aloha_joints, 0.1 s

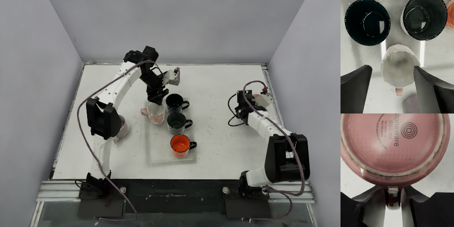R joints 3 83 47 -17 30 54, 353 -346 96, 56 -47 -69, -79 -56 -25, 16. L joints -25 125 128 -80 33 61, 378 58 183, -6 -57 -82, -100 1 7, 60. Camera -175 8 962, 51 1 -86, 0 -100 -1
[-0.432, 2.185, 2.228, -1.398, 0.581, 1.066, 0.71, 0.055, 1.452, 0.828, -0.303, 0.523, 0.934, 0.19]

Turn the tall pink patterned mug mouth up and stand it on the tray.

[-0.428, 2.217, 2.269, -1.428, 0.680, 0.949, 0.73, 0.135, 1.316, 0.795, -0.233, 0.515, 1.084, 0.00]
